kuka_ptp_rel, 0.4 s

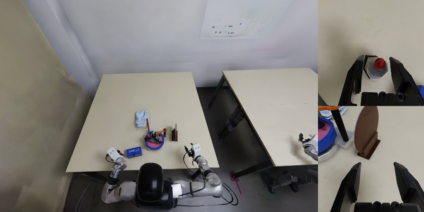R joints -21 -111 61 -19 94 -30 13, 287 -247 134, 86 35 -36, 37 -93 -1, 48. L joints 4 49 12 -36 -86 32 77, 257 314 82, 63 55 -55, 67 -75 0, 39. Camera -65 -41 1072, 62 1 -79, 0 -100 -2

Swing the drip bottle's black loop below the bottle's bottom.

R: GRIP(48.8)
L: PTP_REL {A1 -0.06, A2 -0.84, A3 -2.08, A4 -0.54, A5 2.14, A6 -0.46, A7 0.22}
L: GRIP(0.0)
